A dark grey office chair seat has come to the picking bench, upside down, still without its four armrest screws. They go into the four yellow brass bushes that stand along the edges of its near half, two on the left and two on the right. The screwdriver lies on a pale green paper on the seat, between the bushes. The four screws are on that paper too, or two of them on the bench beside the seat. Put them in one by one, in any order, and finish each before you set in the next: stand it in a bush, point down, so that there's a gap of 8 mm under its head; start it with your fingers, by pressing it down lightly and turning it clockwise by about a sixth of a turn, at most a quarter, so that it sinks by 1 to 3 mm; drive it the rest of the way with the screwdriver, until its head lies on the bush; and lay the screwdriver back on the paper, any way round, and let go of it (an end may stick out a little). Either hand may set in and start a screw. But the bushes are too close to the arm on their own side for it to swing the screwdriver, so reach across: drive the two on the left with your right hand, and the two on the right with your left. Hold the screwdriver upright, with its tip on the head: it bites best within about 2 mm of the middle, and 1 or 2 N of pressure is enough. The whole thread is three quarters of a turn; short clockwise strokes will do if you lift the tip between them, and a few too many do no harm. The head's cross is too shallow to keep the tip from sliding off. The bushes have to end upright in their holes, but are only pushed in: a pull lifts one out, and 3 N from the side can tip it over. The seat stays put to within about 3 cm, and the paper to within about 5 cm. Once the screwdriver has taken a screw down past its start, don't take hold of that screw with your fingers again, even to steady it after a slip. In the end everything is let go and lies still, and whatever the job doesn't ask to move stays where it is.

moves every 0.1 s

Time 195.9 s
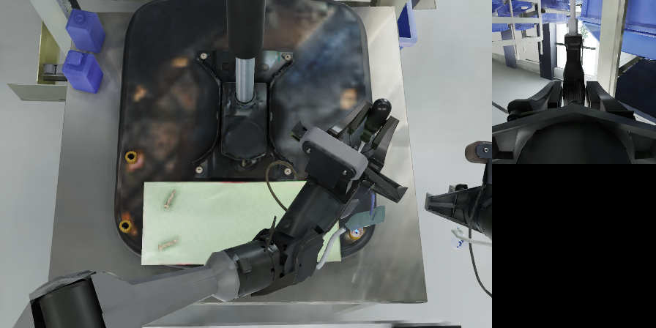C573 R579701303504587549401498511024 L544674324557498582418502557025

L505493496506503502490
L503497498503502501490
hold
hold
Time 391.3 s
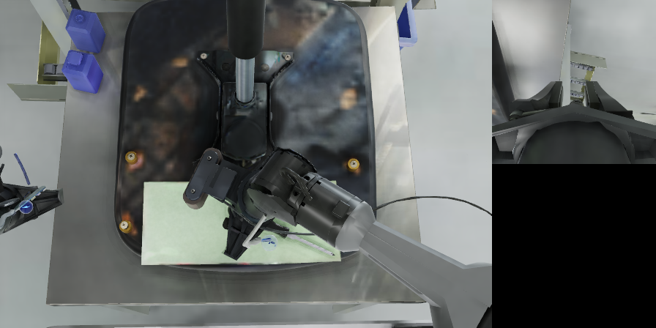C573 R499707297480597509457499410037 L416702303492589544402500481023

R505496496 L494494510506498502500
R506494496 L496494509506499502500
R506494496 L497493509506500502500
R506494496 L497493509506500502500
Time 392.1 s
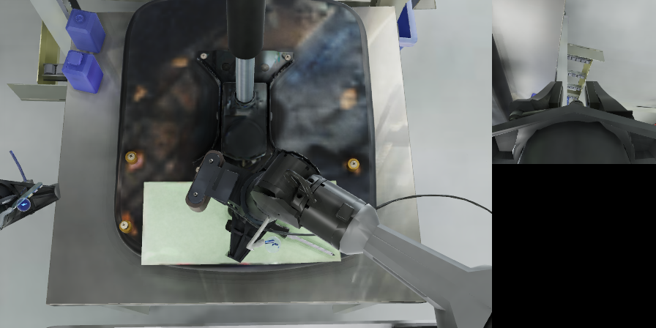C573 R500706297479597510458500409037 L415701306490587548402500480023

R502498499
R502500499
hold
hold
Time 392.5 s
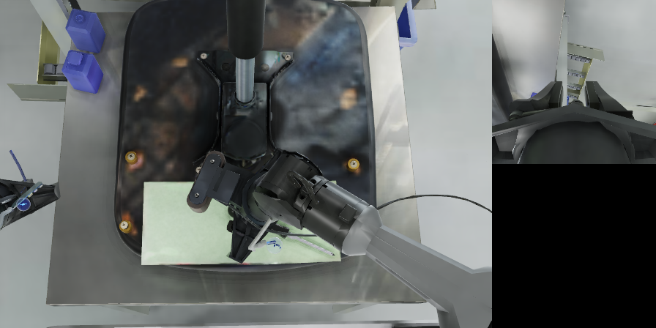C573 R500706297479597509459500409037 L415701306490587549402500480023

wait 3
R500507500499500498500
R500514500498500497500
R500518500498500496500
R500517501498500496500
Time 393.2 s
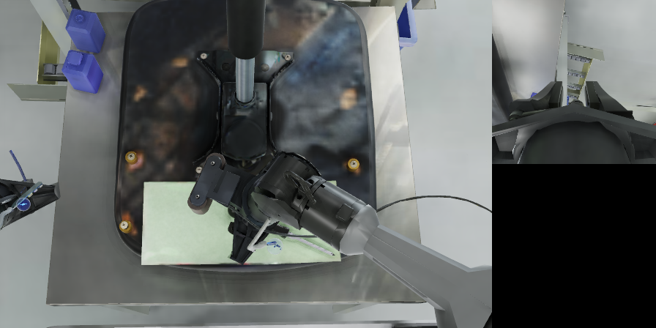C573 R501708296481598508459500409037 L415701306490587549402500480023

R499516501498500497500
R498514502
R498514502498501498500
R497512502
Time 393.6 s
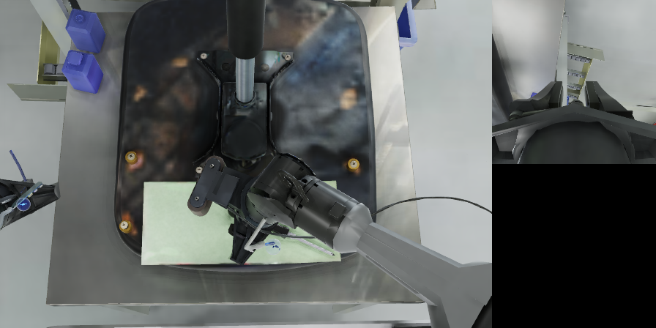C573 R501711296484598507459499409037 L415701306490587549402500480023

R497512502499500498500
R497512502
R497512502499501498500
R498511502
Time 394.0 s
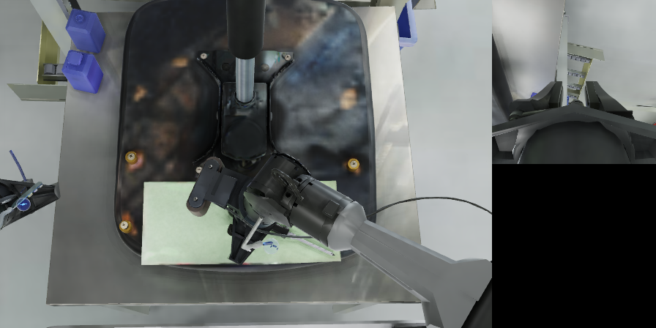C573 R501713296485599506459499409037 L415701306490587549402500480023

R498509501
R498506501
R498506501
R498506501
R498506501
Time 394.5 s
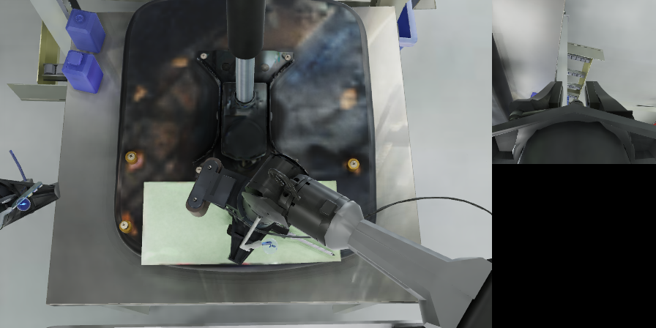C573 R501714296486599505459499409037 L415701306490587549402500480023

R498505501
R499503501
R499502501
R499502501
R499502500
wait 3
R499500500
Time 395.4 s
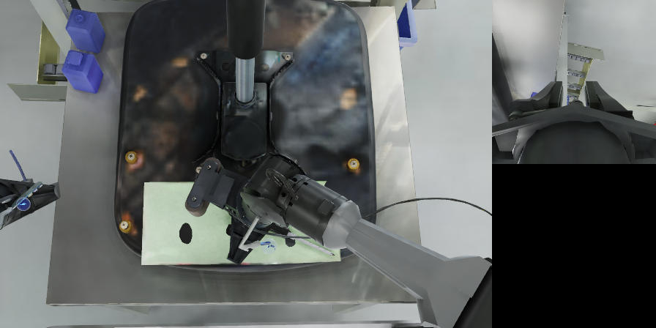C573 R501714296486599505458499409037 L415701306490587549402500480023

R499500501500500500463
R500500501500500500463
R501501500499500500476
R501501500499500500476
R501501500499500500476
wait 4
R501488501501500501490
R500475502502500503490
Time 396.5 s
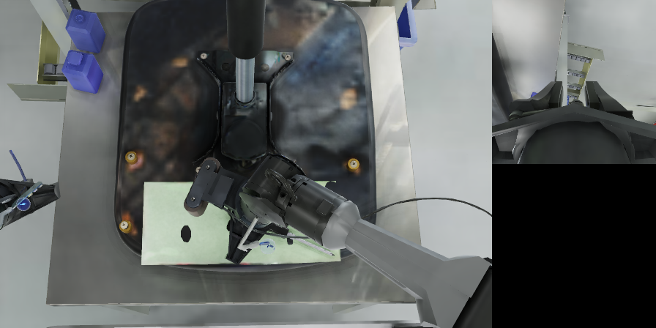C573 R500714296486599506458499409025 L415701306490587549402500480023

R494463504507500507490
R489452506513500512490
R483446507518500516490
R478443509521499518490
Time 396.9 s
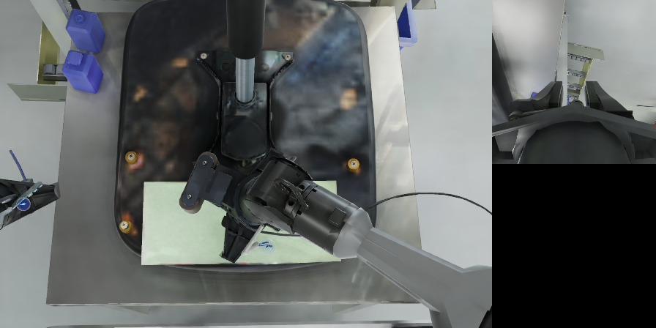C573 R497705298477596516458505409025 L415701306490587549402500480023

R475444510522500520490
R474444511523500521490
R473445512523500522490
R473447511522500522490
